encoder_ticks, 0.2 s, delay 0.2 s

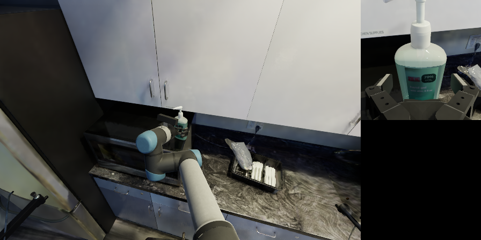R joints -167 -94 114 -169 -122 17, 553 133 445, 83 -36 -43, -39 -92 1, 85. Camera -80 84 992, 78 5 -62, 6 -100 0
151,977,3345,121,655,2246,85

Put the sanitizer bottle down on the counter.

146,997,3337,106,653,2246,85
